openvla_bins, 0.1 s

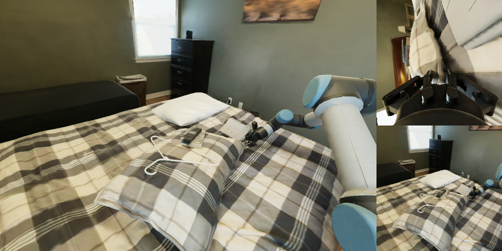R 354 118 993, -86 51 -7, 37 71 60, 37. Camera 685, 5 -86 -51

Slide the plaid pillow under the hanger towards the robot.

133 129 127 128 129 129 1
